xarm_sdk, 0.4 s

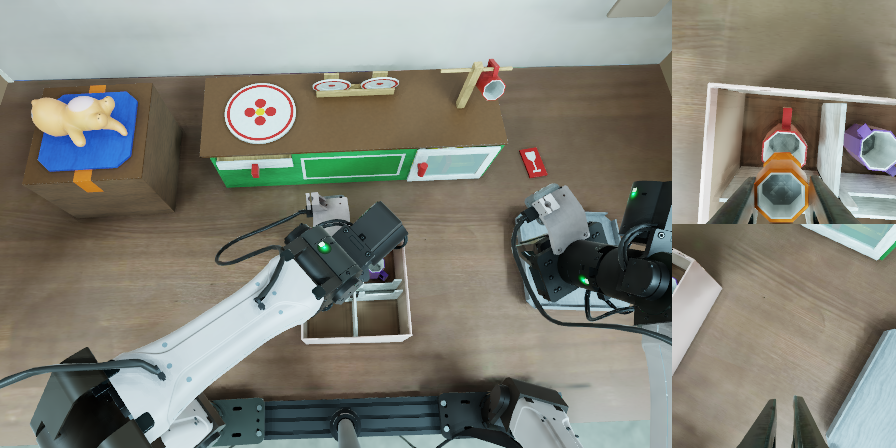R 229 -256 231, 45 23 -86, 45 -89 0, 5. L 252 30 146, 38 3 -93, 9 -100 0, 24. Camera 68 28 791, 35 -1 -94, -3 -100 0
right.set_servo_cartesian([229.3, -255.8, 230.7, -179.7, -30.3, 26.6])
right.set_gripper_position(45)
left.set_servo_cartesian([252.3, 29.6, 146.3, -180.0, -22.2, 5.1])
left.set_gripper_position(215)

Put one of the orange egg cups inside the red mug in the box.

right.set_servo_cartesian([229.3, -255.8, 230.5, -179.7, -30.2, 26.6])
right.set_gripper_position(42)
left.set_servo_cartesian([251.3, 28.9, 137.9, -179.7, -21.9, 4.9])
left.set_gripper_position(186)
